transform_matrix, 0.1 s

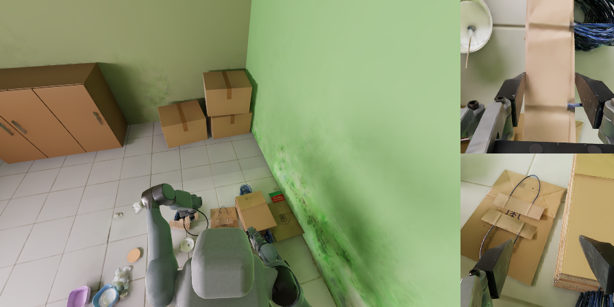R 348 -159 245, 65 30 -70, 47 -88 7, 64. L 471 246 194, 5 18 -98, 97 23 9, 47. Camera -73 -1 1545, 66 -4 -75, -4 -100 3
right matrix: 0.596 0.473 0.649 0.348 0.374 -0.878 0.298 -0.159 0.711 0.065 -0.701 0.245; gripper: 0.064
left matrix: -0.241 0.969 0.052 0.471 0.956 0.228 0.184 0.246 0.167 0.094 -0.981 0.194; gripper: 0.047

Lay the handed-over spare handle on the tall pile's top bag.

right matrix: 0.571 0.559 0.601 0.363 0.460 -0.824 0.329 -0.148 0.680 0.088 -0.728 0.247
left matrix: -0.322 0.946 0.027 0.480 0.942 0.318 0.108 0.214 0.093 0.060 -0.994 0.203; gripper: 0.040
